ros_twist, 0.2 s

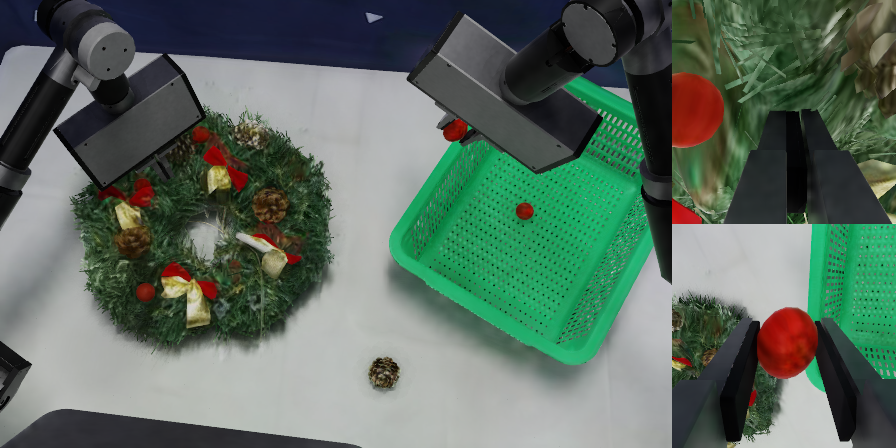R 489 -120 257, 24 20 -95, -41 -87 -29, 21. L 489 221 58, -11 -17 -98, 71 -70 5, 0. Camera 76 -42 974, 38 4 -92, 11 -99 0

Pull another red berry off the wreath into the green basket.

right_twist: {linear: {x: 0.172, y: -0.089, z: -0.201}, angular: {x: 0.18, y: -0.09, z: -0.02}}
right_gripper: {position: 0.000}
left_twist: {linear: {x: 0.000, y: 0.000, z: 0.000}, angular: {x: 0.00, y: 0.00, z: 0.00}}
left_gripper: {position: 0.000}
